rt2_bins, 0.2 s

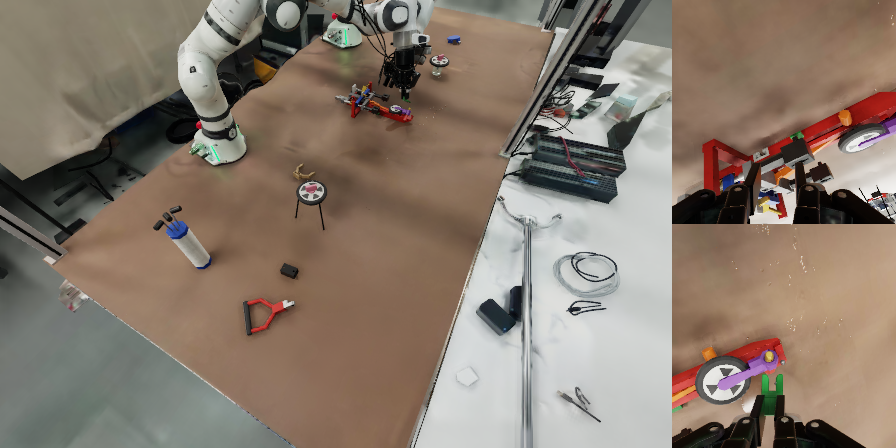R 532 -3 119, 29 -29 -91, 90 -25 37, 13. L 417 101 83, -9 -70 -71, 88 -40 27, 31. Camera 855 -1124 852, -29 49 -82, 87 49 -2

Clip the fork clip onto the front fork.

0 131 125 109 128 131 111 255 92 140 125 135 163 180 167
